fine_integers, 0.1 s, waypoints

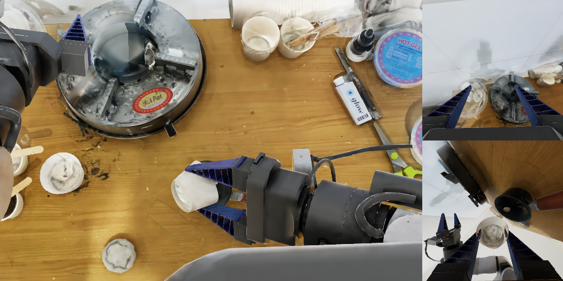R 242 36 101, 36 86 -37, -71 -1 -71, 54. L 440 214 222, 80 -14 -58, -18 -98 -1, 103. Camera 148 19 880, 19 -1 -98, -5 -100 0
24250,3552,10140,-16633,10242,2005,5422,43993,21439,22157,27204,-2550,14042,10340

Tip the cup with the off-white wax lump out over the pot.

24301,3484,10123,-15149,12472,3755,4730,43993,21439,22157,27204,-2550,14042,10340
